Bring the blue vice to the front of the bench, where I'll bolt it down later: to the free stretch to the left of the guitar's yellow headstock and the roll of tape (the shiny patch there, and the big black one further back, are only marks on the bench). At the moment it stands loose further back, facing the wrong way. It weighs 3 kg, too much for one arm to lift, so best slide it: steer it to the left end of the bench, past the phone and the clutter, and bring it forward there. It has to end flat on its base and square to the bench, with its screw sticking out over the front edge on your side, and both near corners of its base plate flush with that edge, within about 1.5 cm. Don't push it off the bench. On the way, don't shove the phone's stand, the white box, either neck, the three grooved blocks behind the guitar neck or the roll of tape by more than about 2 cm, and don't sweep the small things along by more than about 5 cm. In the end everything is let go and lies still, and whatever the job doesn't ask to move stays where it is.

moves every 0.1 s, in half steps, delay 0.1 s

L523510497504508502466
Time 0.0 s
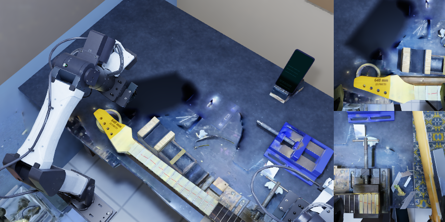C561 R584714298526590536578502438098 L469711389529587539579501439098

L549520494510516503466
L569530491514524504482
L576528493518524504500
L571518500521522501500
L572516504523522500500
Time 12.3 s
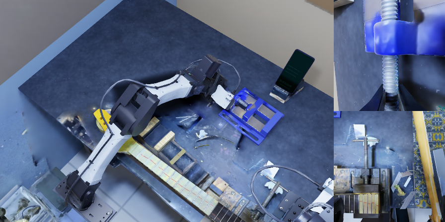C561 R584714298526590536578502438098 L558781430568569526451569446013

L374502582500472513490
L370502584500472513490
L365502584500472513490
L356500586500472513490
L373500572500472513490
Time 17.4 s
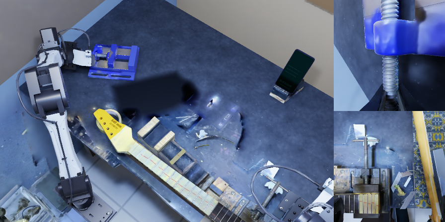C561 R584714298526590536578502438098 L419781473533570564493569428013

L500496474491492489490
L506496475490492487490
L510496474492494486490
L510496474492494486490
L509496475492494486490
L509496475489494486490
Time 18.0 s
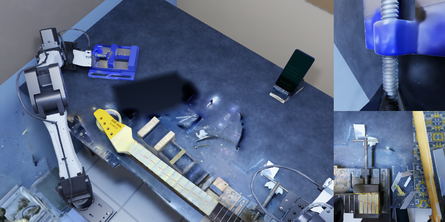C561 R584714298526590536578502438098 L419781473533569564493570429013

L509496475489494486490
L509496475489494486490
L509496475489494486490
L509496475489494486490
L510496477490496487490
L510496480490496487490
L510496484493498488490
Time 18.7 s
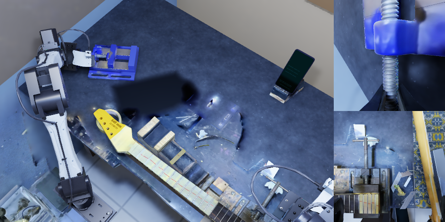C561 R584714298526590536578502438098 L418781472532570564495568427013

L511496489496500488490
L511496491497502490490
L512496496497502490490
L513496497498502491490
L512496499499504493490
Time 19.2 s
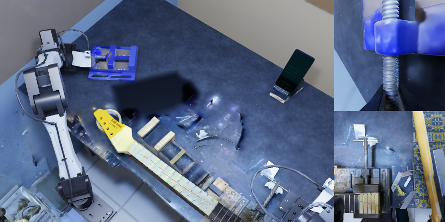C561 R584714298526590536578502438098 L418781470532571562497566425013

L513496500501504492490
L511496501501504494490
L511496501501504494490
L511496501501504494490
L510496503
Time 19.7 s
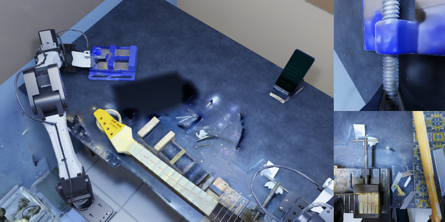C561 R584714298526590536578502438098 L418781470533571562498566425013

L510496503
L511496504
L509496505
L509496505
L508496507
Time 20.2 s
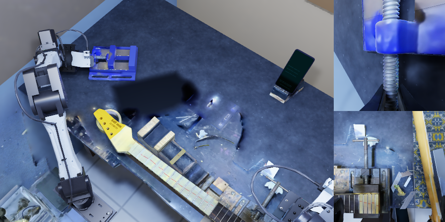C561 R584714298526590536578502438098 L418781469534572561499565424013

L506496508
L505496506
L472498507504496505490
L442500505503490510490
L432500505503488513490
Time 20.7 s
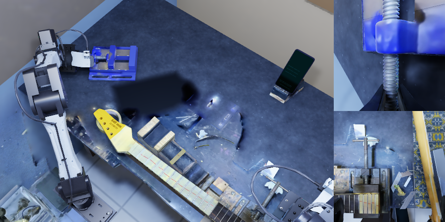C561 R584714298526590536578502438098 L418781469534572561500565424013

L426500500503484513490
L422500495504480515490
L414502484505474516490
L405504473505468516490
L391504456502458516490
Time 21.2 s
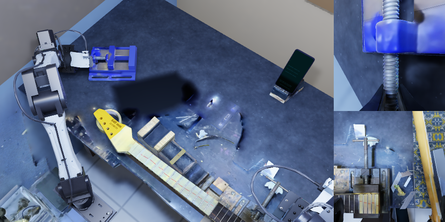C561 R584714298526590536578502438098 L417781467535572561502564423013

L384506444501452517490
L378506433500444520490
L376508427499440524490
L377508421498436527490
L377510419498434530490
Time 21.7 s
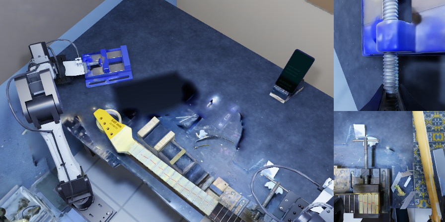C561 R584714298526590536578502438098 L411781455528571565520561424013

L379510415498432532490
L378510413497432535490
L381512410495432539490
L380512409495432542490
L380512406493432543490
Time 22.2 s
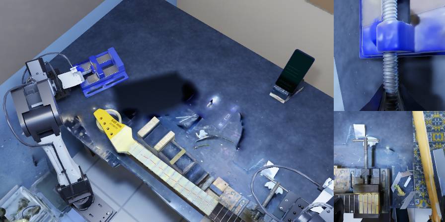C561 R584714298526590536578502438098 L407781440514573567542557429013

L379512402493432546490
L377512399492434547490
L375512397490436549490
L371512398488440550490
L371510398488442550490
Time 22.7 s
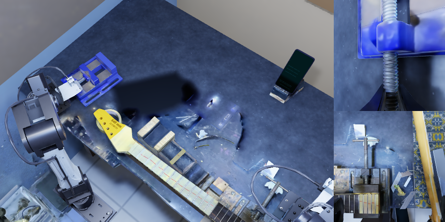C561 R584714298526590536578502438098 L405781425501574567558555439013

L377510419487450551490
L376508420487454551490
L372506418485456552490
L365506410487458554490
L372506422487462554490
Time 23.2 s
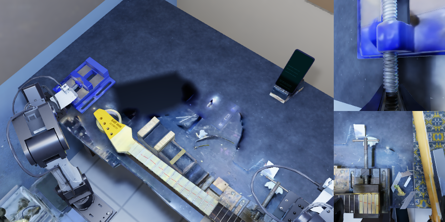C561 R584714298526590536578502438098 L400781415494574567565554446013

L372504425487464554490
L383504442485468552490
L386502442485472552490
L386502442485472552490
L397500454488476553490
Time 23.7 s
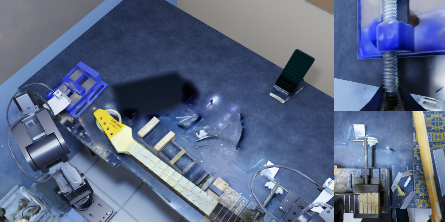C561 R584714298526590536578502438098 L395781409490574567568554450013

L409498465491480550490
L416496474493482549490
L420496479493484549490
L424494484494486548490
L427492489497488548490
L431490493499490547490
L433490492499490547490
L431490493499490547490
L431490493499490547490
L431490493499490547490
L431490493499490547490
L431490493499490547490
L432490495500490546490
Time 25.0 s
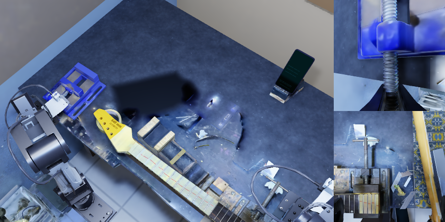C561 R584714298526590536578502438098 L394781408489573567567555451013

L434490494498488542490
L437490494497488541490
L438490493494488538490
L442490495494488535490
L442490495493486533490
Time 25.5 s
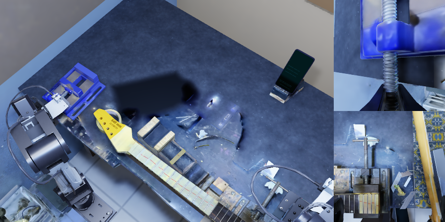C561 R584714298526590536578502438098 L393781408487571569564559451013

L444492493494486531490
L448494492493484526490
L453496492493484523490
L457498491492482519490
L460500488492482516490
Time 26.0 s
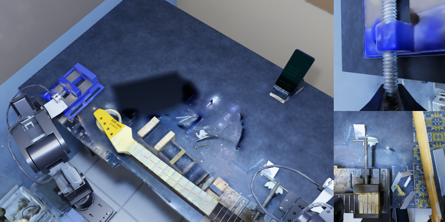C561 R584714298526590536578502438098 L391780409484569570558564450013

L463502488493482513490
L464502487491482512490
L467502488493482511490
L470500488493484511490
L474500490493484508490
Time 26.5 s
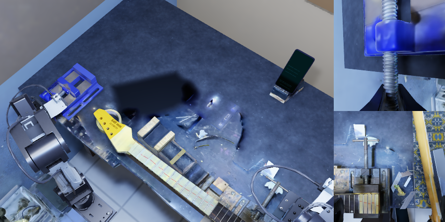C561 R584714298526590536578502438098 L390780409480569570557566451013

L475500491495486507490
L478500492495488507490
L481498492497488505490
L482498494497490505490
L486498496497492502490
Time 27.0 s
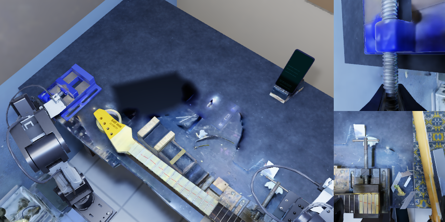C561 R584714298526590536578502438098 L388780408477570568557566451013

L490498497498494501490
L490498497498494501490
L487498493498494501490
L484496490
L483496485
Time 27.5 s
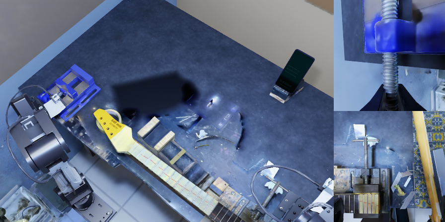C561 R584714298526590536578502438098 L387780407475570567557566452013

L481496482
L482496481
L491494489
L500494497
L507492502
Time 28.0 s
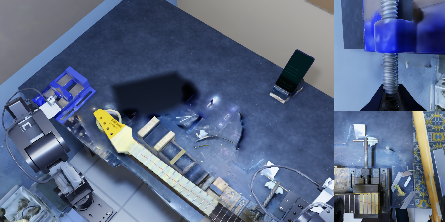C561 R584714298526590536578502438098 L383781404472571565558566453013

L510492503503504498490
L510492503503504498490
L510492503503504498490
L508494501503504498490
L507494502503504498490
L507494502503504498490
L524518491496506488540
L541542481488506481540
L548550480485508478540
L569562474482512471525
L576552471481512469518
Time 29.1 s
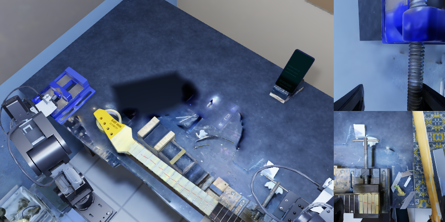C561 R584714298526590536578502438098 L378776405464566566555572458063

L589536461481514469507
L595520456481514469500
L598496453485514471500
L603502447480514468500
L603536444471514460500
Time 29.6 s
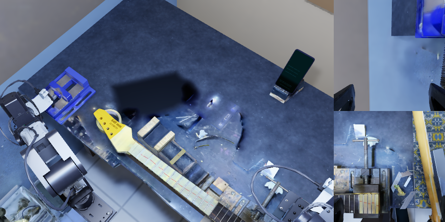C561 R584714298526590536578502438098 L378757402455554571547582467075

L598558450465514456500
L590594459462516451500
L586618467460518450500
L584632474462518449500
L582632478463518450500
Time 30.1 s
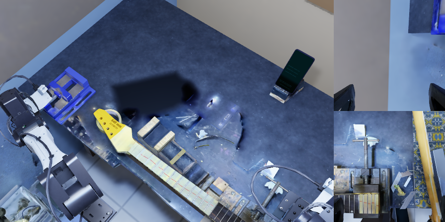C561 R584714298526590536578502438098 L381746398452551571545584470075

L579626481464518452500
L579624481467518452500
L574616480470518455500
L564598478473514463500
L552572479478512469500
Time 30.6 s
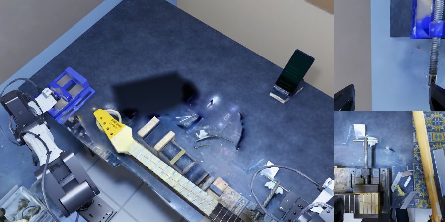C561 R584714298526590536578502438098 L385754398460561568551577462075

L538546483485508478500
L526530485489504486500
L516520488491502492500
L508514491493500495500
L502506493
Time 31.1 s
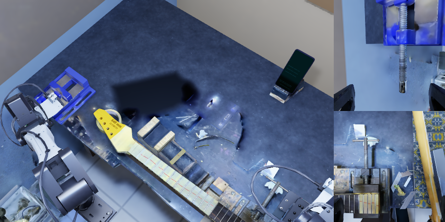C561 R584714298526590536578502438098 L391761396470569565557568454075

hold
hold
L497498500
L496496501
L496496501
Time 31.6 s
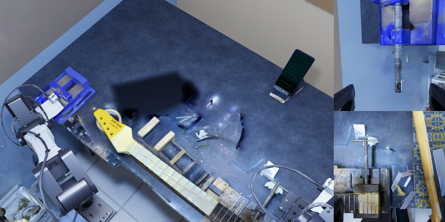C561 R584714298526590536578502438098 L391762395471571564558567453075

L496496501
L498498501
L498496501
hold
L496498501
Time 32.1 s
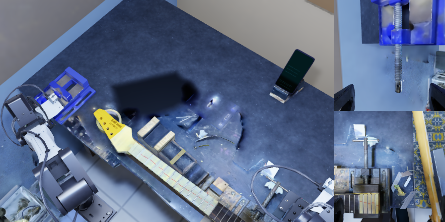C561 R584714298526590536578502438098 L391762395471571564558567453075

L497498500
L498498501
hold
L498498501
L497498500
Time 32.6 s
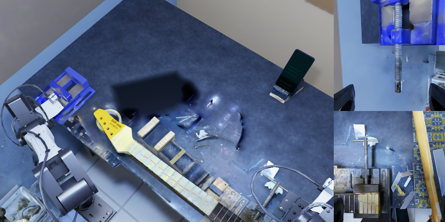C561 R584714298526590536578502438098 L391762395470571564558567454075

done
